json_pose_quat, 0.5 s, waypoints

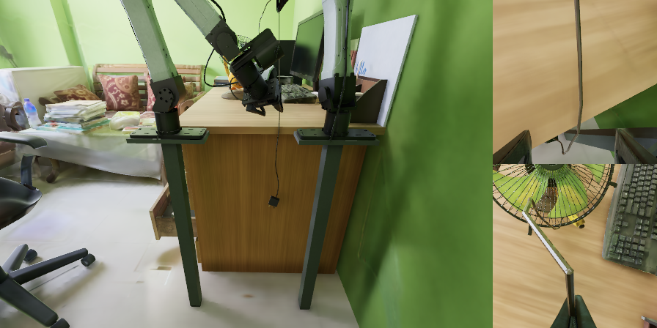R 374 -93 361, 57 18 -80, 31 -95 0, 2. L 92 -61 55, 53 -48 -70, -41 -87 28, 56. Camera -596 -1 206, 90 2 -44, 3 -100 0
{"right": {"position": [0.374, -0.093, 0.361], "rotation": [0.048, -0.938, -0.150, -0.310], "gripper": 0.002}, "left": {"position": [0.092, -0.061, 0.055], "rotation": [0.210, 0.909, -0.149, 0.328], "gripper": 0.056}}

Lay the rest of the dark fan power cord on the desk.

{"right": {"position": [0.375, -0.094, 0.362], "rotation": [0.046, -0.939, -0.150, -0.307], "gripper": 0.000}, "left": {"position": [0.102, -0.075, 0.041], "rotation": [0.211, 0.909, -0.148, 0.328]}}
